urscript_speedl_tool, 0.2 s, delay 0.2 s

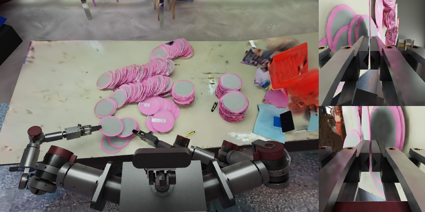R -184 1195 524, -77 37 53, 30 93 -21, 3. L -418 1153 539, 86 35 37, 32 -94 14, 2. Camera 1267, -1 85 52, 100 2 0

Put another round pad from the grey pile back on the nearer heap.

speedl(in_tool([-0.001, -0.001, -0.060, 0.04, -0.02, -0.05]), a=5) # right
rq_move(255) # right
speedl(in_tool([0.000, 0.000, 0.000, 0.00, 0.00, 0.00]), a=5) # left
rq_move(255) # left
